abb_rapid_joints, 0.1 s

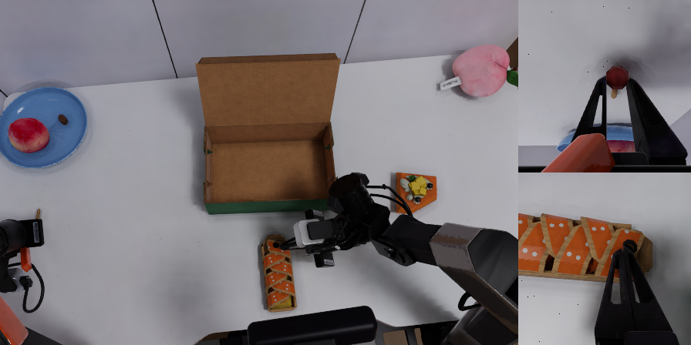R joints 38 104 -40 -17 41 -39, 212 -17 50, -3 83 -56, 100 5 2, 0. L joints 32 106 -61 25 -13 -148, 312 486 19, 36 0 -93, 2 100 1, 16. Camera 74 50 870, 34 -4 -94, -11 -99 0
T_ROB_R: MoveAbsJ [38.4,103.5,-40.3,-17.3,40.9,-39.3], vmax, fine, tool0;
T_ROB_R: g_MoveTo 0.0;
T_ROB_L: MoveAbsJ [32.0,106.3,-61.1,24.7,-13.1,-147.9], vmax, fine, tool0;
T_ROB_L: g_MoveTo 16.4;

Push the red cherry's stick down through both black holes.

T_ROB_R: MoveAbsJ [38.5,103.9,-40.7,-15.8,40.7,-39.2], vmax, fine, tool0;
T_ROB_L: MoveAbsJ [32.0,106.7,-61.0,24.9,-12.8,-147.8], vmax, fine, tool0;
T_ROB_L: g_MoveTo 31.4;
